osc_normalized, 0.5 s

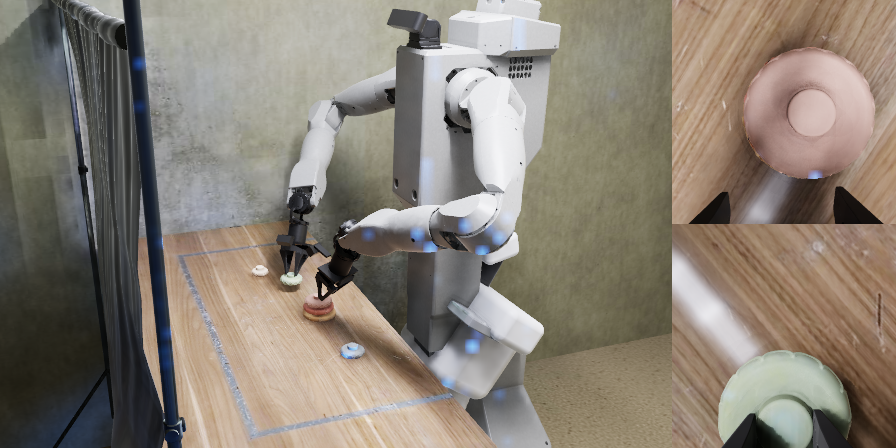R 433 -156 57, 27 33 -90, 76 -65 -1, 26. L 401 84 88, 24 -35 -91, -84 -54 -1, 49. Camera 951 1708 915, -31 -89 -34, -94 33 0

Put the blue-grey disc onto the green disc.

[-0.064, 0.208, 0.110, -0.004, -0.010, 0.094, 0.66, -0.056, 0.381, 0.105, 0.000, 0.005, 0.098, -0.10]
